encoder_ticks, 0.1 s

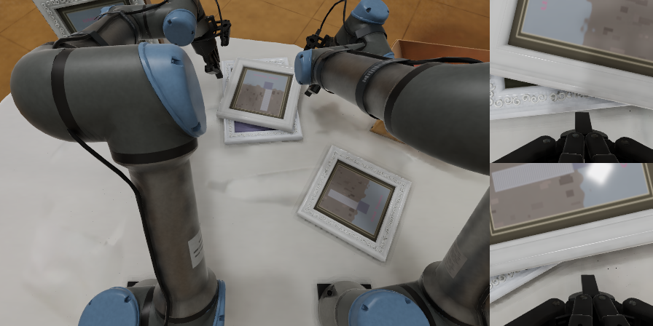R joints -80 -119 -96 -48 105 -55, 655 -204 70, 6 26 -96, 90 -42 -6, 0. L joints -86 -131 -72 -72 75 96, 732 106 73, -6 -26 -96, -100 3 5, 0. Camera 72 0 745, 43 2 -91, 1 -100 -1
1137,694,953,1497,3240,1428,0,1075,556,1229,1234,2900,3138,0

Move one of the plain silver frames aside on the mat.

1137,686,947,1510,3240,1428,0,1076,550,1222,1245,2901,3139,0
